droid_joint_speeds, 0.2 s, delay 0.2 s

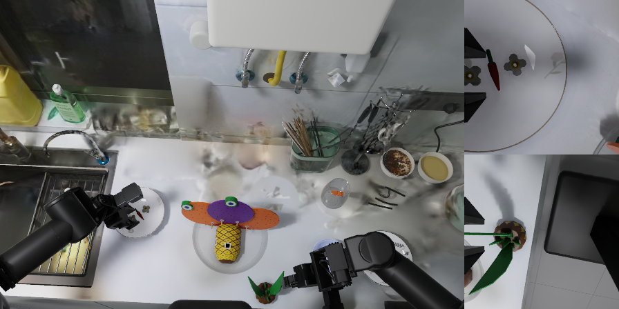R joints -53 -83 66 -127 31 -56 44, 231 -206 124, -8 42 -90, -19 88 43, 24. L joints -56 70 -72 -109 39 48 -33, 425 290 26, 18 -33 -93, -88 -48 0, 39. Camera 52 -26 1252, 45 0 -89, 5 -100 2

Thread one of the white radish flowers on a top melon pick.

[0.00, 0.00, 0.00, 0.00, 0.00, 0.00, 0.00, 0.78, -0.02, -0.01, -0.01, -0.01, -0.05, 0.02, -0.02, 1.00]
